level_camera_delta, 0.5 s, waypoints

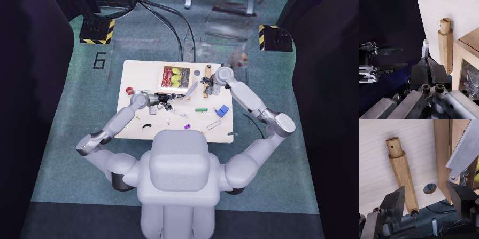R 170 1197 619, -18 92 35, -96 -24 16, 55. L 31 1206 542, 87 40 29, -47 84 26, 4. Camera 1374, 0 95 30, 100 0 0

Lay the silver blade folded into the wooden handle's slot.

R524574536492496478501 L462490488508541506496
